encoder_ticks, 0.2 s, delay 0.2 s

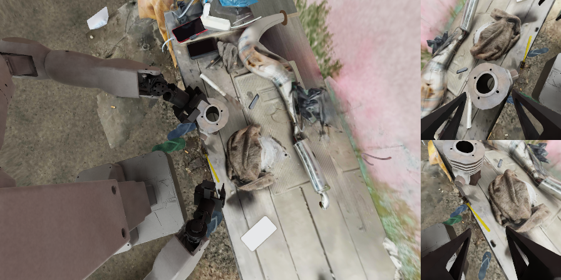R joints 9 -29 29 119 10 -41 31, 415 -17 118, 46 57 -68, 86 -49 17, 65. L joints -20 50 -4 -124 -3 34 38, 441 258 179, 54 -39 -74, -81 -48 -34, 84. Camera 411 32 965, 4 14 -99, 96 -28 0
2153,1717,2381,3398,2159,1585,2395,65,1817,2613,2006,637,2014,2437,2477,84

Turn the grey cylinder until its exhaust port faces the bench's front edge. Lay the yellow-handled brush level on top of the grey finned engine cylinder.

1996,1685,2511,3345,2218,1535,2528,48,2003,2761,1834,689,1904,2349,2684,80
